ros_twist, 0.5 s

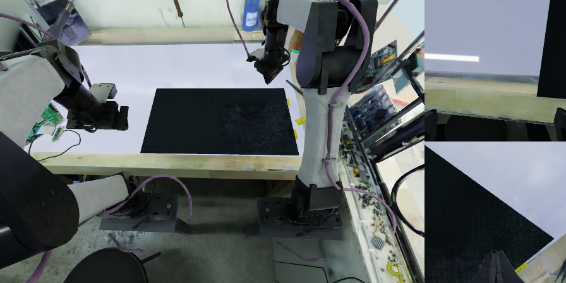R 449 -175 64, 1 -10 -99, 64 -76 8, 0. L 199 317 120, 20 12 -97, 6 -99 -11, 89. Camera -82 -2 549, 48 4 -87, 4 -100 -2

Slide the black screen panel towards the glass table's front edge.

right_twist: {linear: {x: 0.046, y: 0.126, z: -0.025}, angular: {x: 0.00, y: -0.08, z: 0.71}}
right_gripper: {position: 0.000}
left_twist: {linear: {x: -0.001, y: -0.001, z: -0.001}, angular: {x: 0.00, y: 0.00, z: 0.00}}
left_gripper: {position: 0.089}
